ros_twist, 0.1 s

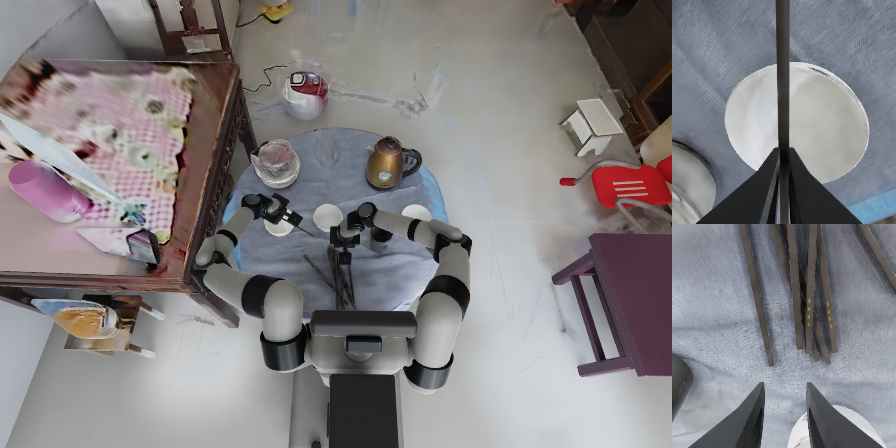R 409 20 101, 2 4 -100, 0 100 4, 26. L 523 260 112, 17 -8 -98, -84 50 -19, 6. Camera -140 48 1279, 48 0 -88, 1 -100 0

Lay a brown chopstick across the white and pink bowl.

right_twist: {linear: {x: -0.007, y: 0.011, z: -0.026}, angular: {x: -0.01, y: 0.02, z: 0.01}}
right_gripper: {position: 0.027}
left_twist: {linear: {x: 0.018, y: 0.008, z: -0.008}, angular: {x: -0.03, y: -0.02, z: 0.05}}
left_gripper: {position: 0.000}
